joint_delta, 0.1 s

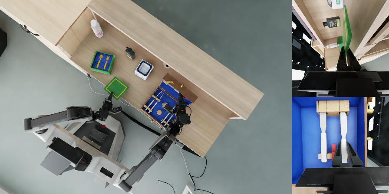R joints -10 146 -92 -59 43 -89, 617 -330 211, 84 54 -4, 6 -1 100, 15. L joints -49 157 -63 -78 60 82, 406 51 64, 95 20 -26, -27 5 -96, 5. Camera 355 -239 1499, 10 6 -99, 51 -86 0

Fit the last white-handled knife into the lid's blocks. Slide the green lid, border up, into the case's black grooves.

R510503490508499498485 L500500500500500500495
